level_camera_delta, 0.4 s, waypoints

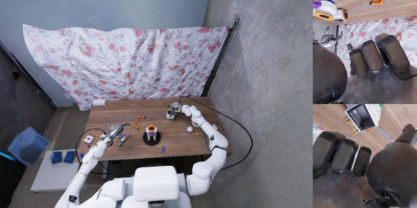R 152 1103 833, -19 98 6, 13 8 -99, 90, tips -57 -105 237, -61 -211 242, -20 -140 138, -1 -142 133, 16 -149 128. L -219 1010 562, 61 75 25, -16 -19 97, 71, tips -95 123 213, -96 209 218, -43 152 124, -25 150 119, -8 162 111. Camera 1284, 1 76 65, 100 -1 0

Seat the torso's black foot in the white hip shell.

R536546550492536508502t500500500i500501500 L500500500500500500502t500500500i500499500m500500500
